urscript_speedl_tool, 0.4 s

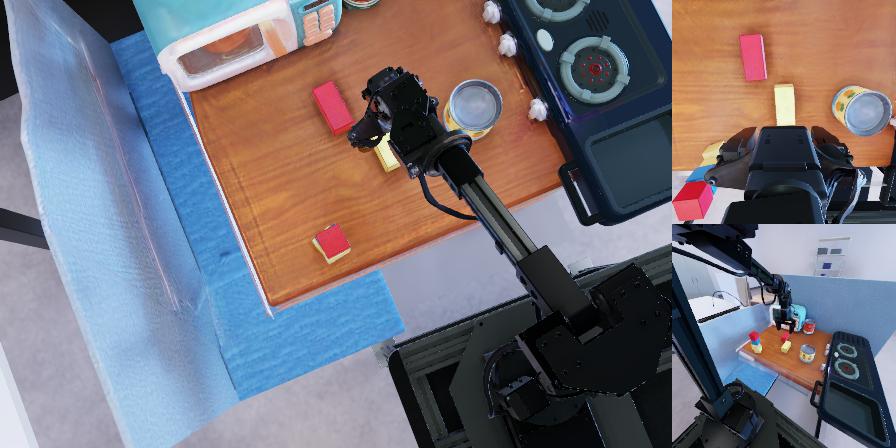R 59 829 202, 2 100 6, 92 -4 39, 51. Camera 956, 0 99 11, 100 0 0

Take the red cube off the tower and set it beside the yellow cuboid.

speedl(in_tool([-0.034, -0.039, -0.059, 0.04, -0.02, -0.03]), a=5)
rq_move(0)
